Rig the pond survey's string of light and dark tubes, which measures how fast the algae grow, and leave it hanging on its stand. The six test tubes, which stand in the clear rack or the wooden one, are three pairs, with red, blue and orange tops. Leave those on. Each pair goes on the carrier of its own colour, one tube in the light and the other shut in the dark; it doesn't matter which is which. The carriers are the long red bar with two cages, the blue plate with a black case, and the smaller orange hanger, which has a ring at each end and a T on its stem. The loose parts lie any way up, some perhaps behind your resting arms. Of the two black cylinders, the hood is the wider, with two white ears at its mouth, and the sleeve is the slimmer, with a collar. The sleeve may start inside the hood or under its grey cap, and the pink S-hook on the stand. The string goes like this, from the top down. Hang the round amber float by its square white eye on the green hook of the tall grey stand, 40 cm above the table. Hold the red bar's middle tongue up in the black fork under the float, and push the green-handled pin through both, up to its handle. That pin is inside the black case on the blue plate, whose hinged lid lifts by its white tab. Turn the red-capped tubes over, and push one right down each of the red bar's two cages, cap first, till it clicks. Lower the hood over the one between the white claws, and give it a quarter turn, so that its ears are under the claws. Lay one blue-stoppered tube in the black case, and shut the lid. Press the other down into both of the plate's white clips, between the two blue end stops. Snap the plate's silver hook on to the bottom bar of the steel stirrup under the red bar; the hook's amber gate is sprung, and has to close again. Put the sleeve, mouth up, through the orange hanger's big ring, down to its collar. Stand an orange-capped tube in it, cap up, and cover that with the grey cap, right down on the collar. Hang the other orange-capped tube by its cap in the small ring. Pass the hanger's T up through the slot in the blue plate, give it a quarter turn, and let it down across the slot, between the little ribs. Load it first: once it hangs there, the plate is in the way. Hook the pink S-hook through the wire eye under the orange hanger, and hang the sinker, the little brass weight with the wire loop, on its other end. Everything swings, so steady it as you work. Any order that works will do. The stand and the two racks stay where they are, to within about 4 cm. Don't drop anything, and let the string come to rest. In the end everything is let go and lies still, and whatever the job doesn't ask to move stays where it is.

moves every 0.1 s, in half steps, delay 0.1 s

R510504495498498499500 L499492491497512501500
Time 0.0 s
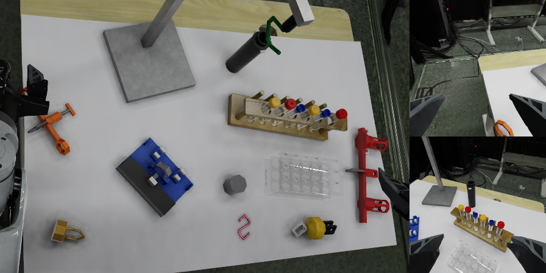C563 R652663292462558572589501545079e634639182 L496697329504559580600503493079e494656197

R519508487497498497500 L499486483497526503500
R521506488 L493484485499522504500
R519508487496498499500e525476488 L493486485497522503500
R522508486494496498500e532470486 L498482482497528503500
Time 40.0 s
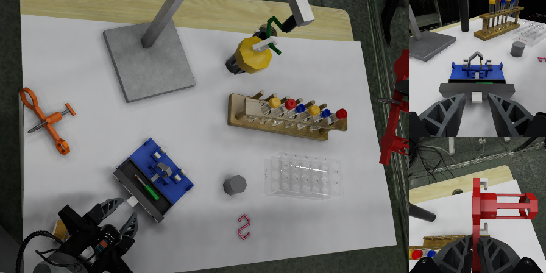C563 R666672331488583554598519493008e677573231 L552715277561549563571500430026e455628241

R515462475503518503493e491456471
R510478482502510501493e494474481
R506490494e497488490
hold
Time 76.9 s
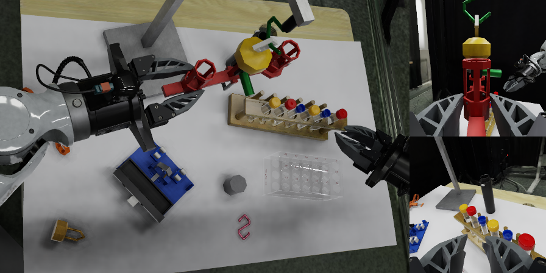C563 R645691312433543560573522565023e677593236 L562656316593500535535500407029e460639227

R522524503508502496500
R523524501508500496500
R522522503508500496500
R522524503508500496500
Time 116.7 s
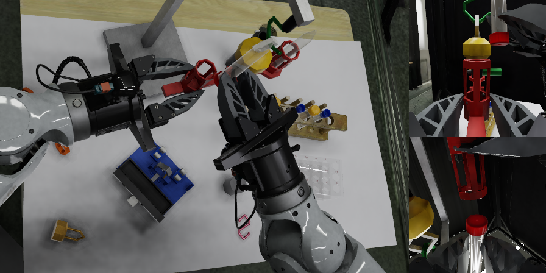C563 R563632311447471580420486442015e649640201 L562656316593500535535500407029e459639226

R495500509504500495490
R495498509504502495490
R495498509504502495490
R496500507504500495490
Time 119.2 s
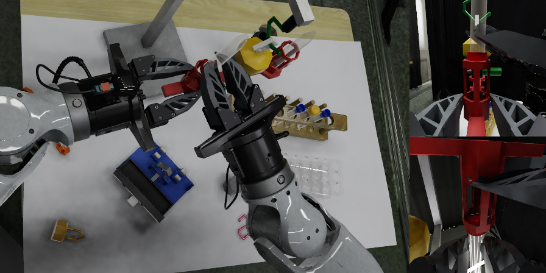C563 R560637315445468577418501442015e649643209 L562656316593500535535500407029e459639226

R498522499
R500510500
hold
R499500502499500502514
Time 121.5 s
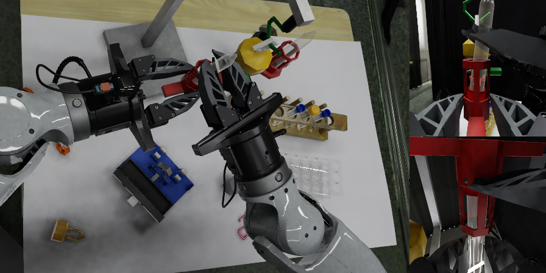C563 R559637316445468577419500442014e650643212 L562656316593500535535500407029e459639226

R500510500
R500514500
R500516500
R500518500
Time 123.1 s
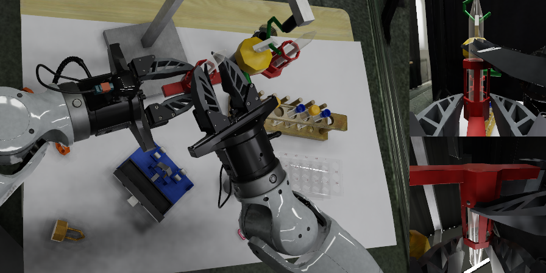C563 R559640316445468577418500442026e650643214 L562656316594500535535500406029e459639226

R505504491
R511506485
R514506484
R513506486
R511504485
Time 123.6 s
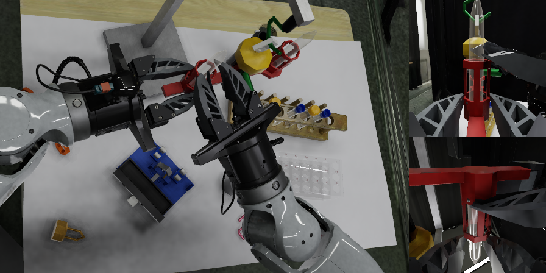C563 R561641314445468577419500442026e651642212 L562656316594500535535500406029e459639226

R511504487
R510504491e514490503
R509504492e513490505
R505502491
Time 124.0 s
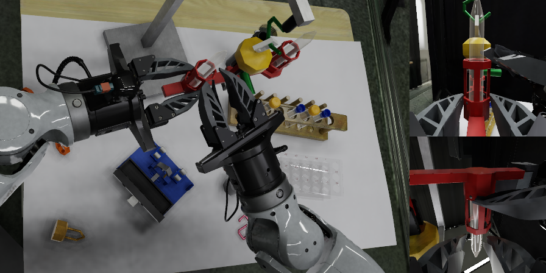C563 R562642311445469577418500442026e653640211 L562656316594500535535500406029e459639226

R507502492
R507502492
R507502492
R506502494
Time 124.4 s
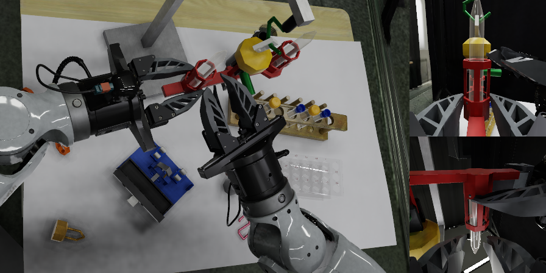C563 R563643310445469577419500442026e655639211 L562656316594500535535500406029e459639226

R506502494
R506502494
R506502494
R506502494
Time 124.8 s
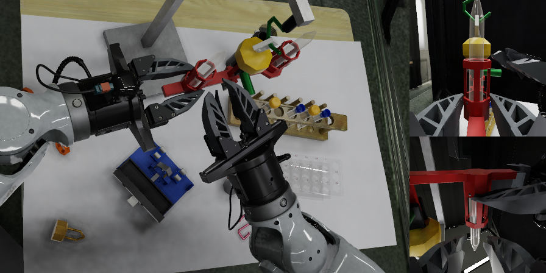C563 R564643308445469577419500442026e655638210 L562656316594500535535500406029e459639226

R506500494
R506500494
R508500496
R508502496
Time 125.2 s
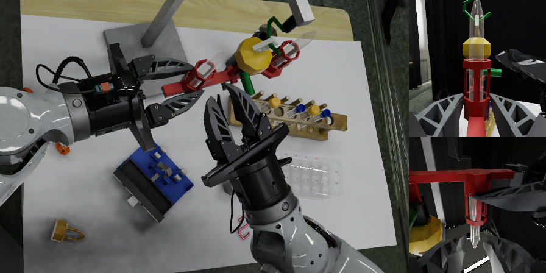C563 R565643307445469577419500442026e656637209 L562656316594500535535500406029e459639226

R506502496
R503502497
hold
hold
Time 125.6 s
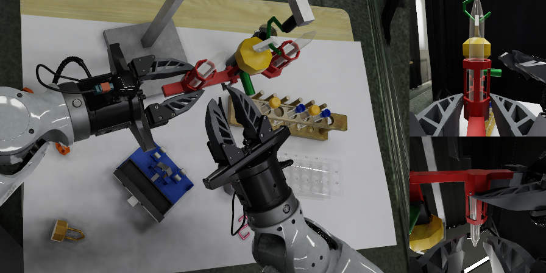C563 R565644307445469577419500442026e656636209 L562656316594500535535500406029e459639226

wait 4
R502500501497500501500e501500498
R503502499494498504500e498500493
R501506496492494510500e496502488
R504506493488492517500e491502482
R509506492485492520500e489502475
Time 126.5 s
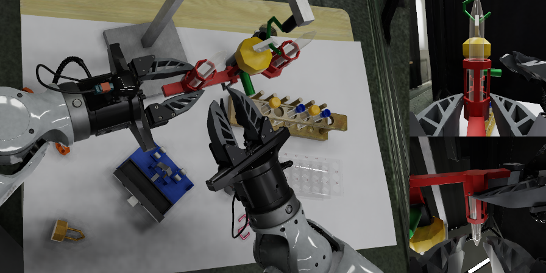C563 R566644306444469577420493440026e656636207 L562656316594500535535500406029e459639226

R514502490485492525500e487502470
R521494488488492530500e484502467
R530490487489494532500e483500463
R541484486490496535500e484496461
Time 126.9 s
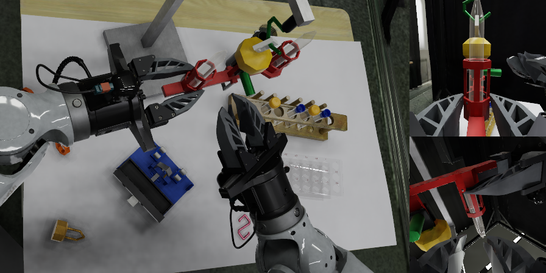C563 R570643304446466577428472436026e654636201 L562656316594500535535500406029e459639226

R551478486494498536500e484494461
R561474483498502535500e482494460
R568474481504506533500e482492460
R572474480507510530500e481490462
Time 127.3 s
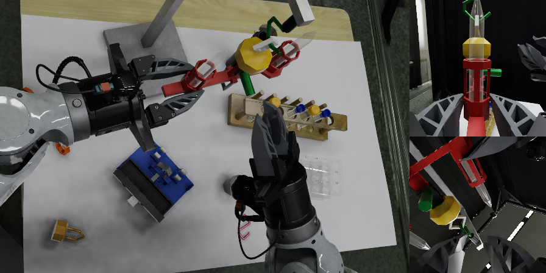C563 R579639301454456577438454436026e651635194 L562656316594500535535500406029e459639226

R575476479506512525500e483490463
R573478478507512523500e484488465
R565480478508512520500e487488470
R553484480508510513500e489490477
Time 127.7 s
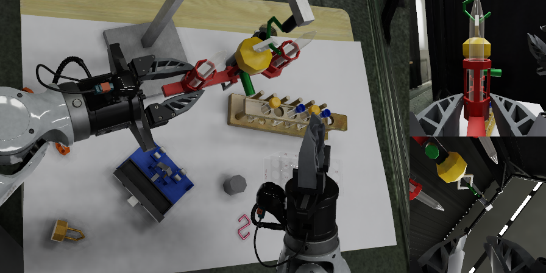C563 R595632296471443577444445438026e647633187 L562656316594500535535500406029e459639226

R542490483506508508500e491492482
R525494489502506505500e496494488
R510498495e498498495
hold
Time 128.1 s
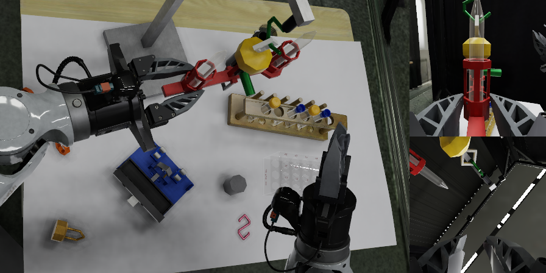C563 R602630294478439576444444439026e646632184 L562656316594500535535500406029e459639226

hold
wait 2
R501502503e498502499
R509510510496502507500e494504500
R522520522489504513500e489508501
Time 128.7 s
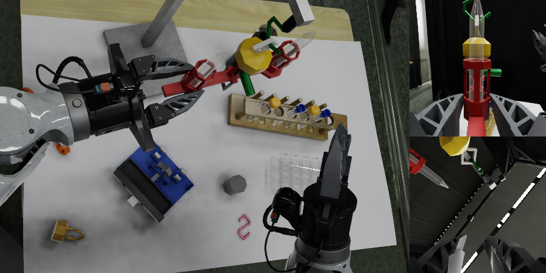C563 R603630294479439576444444439026e646632183 L562656316594500535535500406029e459639226

R532532530485504520500e485512501
R543542536480506527500e480516502
R550552540478506533500e476520502
R555562544478508539500e472524503
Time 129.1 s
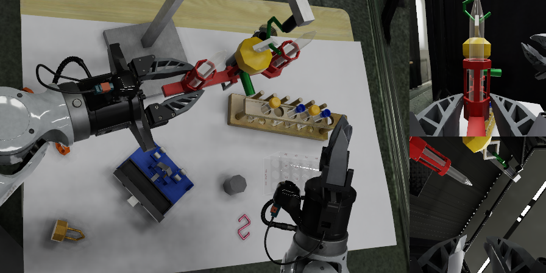C563 R609636299489445583451430448026e643634183 L562656316594500535535500406029e459639226

R557570543476508545500e466526505
R554578540477508554500e464526507
R552584535480508559500e461528508
R544590532483506562500e459528509
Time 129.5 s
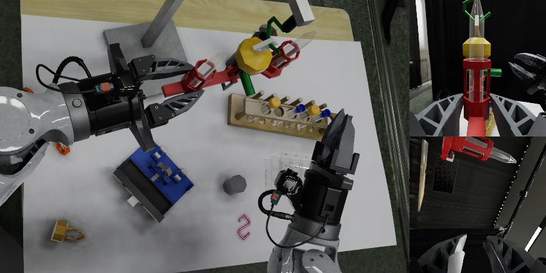C563 R622653308513463592482408465026e636639184 L562656316594500535535500406029e459639226

R539592528484506566500e456528510
R530590523489506568500e456526512
R521586520495508570500e452526515
R513584517499510571500e452526517
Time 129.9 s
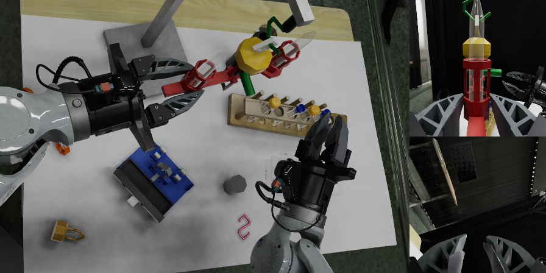C563 R630672313530483594528407475026e627645186 L562656316594500535535500406029e459639226

R503578516503510573500e453524520
R495572513508510570500e453522520
R492564512511512567500e453520520
R490558511512514565500e455516521
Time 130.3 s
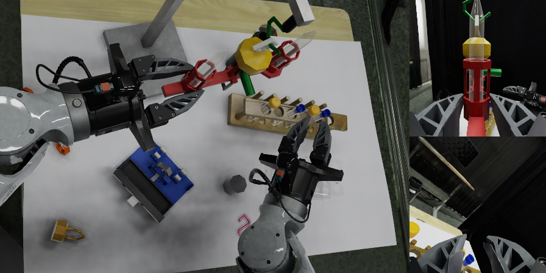C563 R631688316542500591569435468026e618649190 L562656316594500535535500406029e459639226

R486548510513514560500e459514520
R487542508515516554500e462512519
R485538506513516549500e464510517
R485532506513514542500e469508517
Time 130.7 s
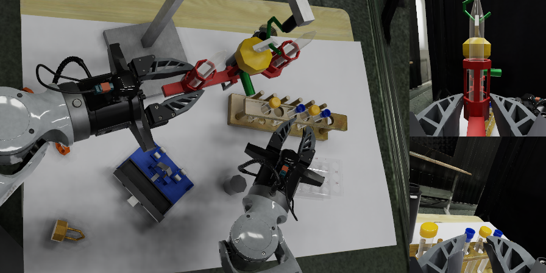C563 R629699317550511586585472455026e610652193 L562656316594500535535500406029e459639226

R488524504513512536500e474506514
R490520503510510527500e479504512
R493514502506508519500e484504509
R495508502504504512500e491502508
